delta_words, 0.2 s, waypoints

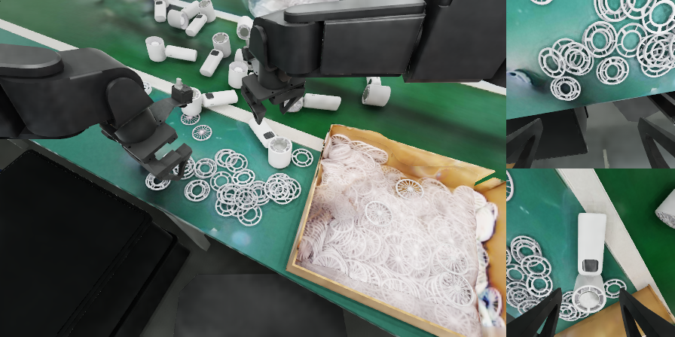R 38 362 347, 0 100 1, 87 0 49, 60. L -171 347 219, 0 100 0, 79 0 -61, 99. Base. Camera 467, 0 86 50, 100 0 0

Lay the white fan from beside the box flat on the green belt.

R down 20 away 4 tipnear 1 open 1 L down 1 tipaway 0 B500500500
